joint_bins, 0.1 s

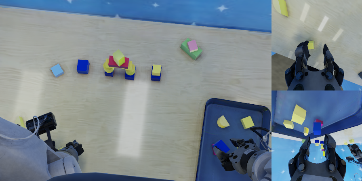R joints 37 -71 -98 -124 -157 -10 26, 294 -236 76, 29 31 -91, -74 67 0, 45. L joints -8 -64 55 -129 -114 22 66, 237 194 60, 32 17 -93, 51 -86 1, 45. Camera 197 -4 1020, 23 3 -97, 14 -99 0

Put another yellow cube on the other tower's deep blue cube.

128 128 128 128 128 128 128 95 130 131 128 127 130 127 129 97
